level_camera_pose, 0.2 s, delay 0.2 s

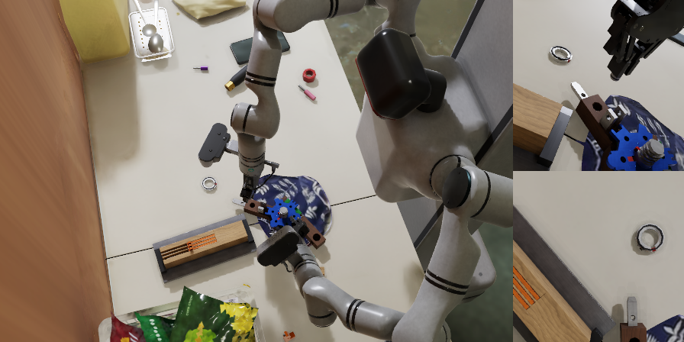R -12 1282 594, -1 100 -2, 35 2 94, 11. L 73 1323 520, -16 64 75, 78 -39 49, 37. Camera 1385, 0 89 45, 100 0 0
R497821399499600498535502594011 L518831380484564575578461549037

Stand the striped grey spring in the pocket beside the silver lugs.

R497828398499600500535500594000 L518831380484564575578461549039
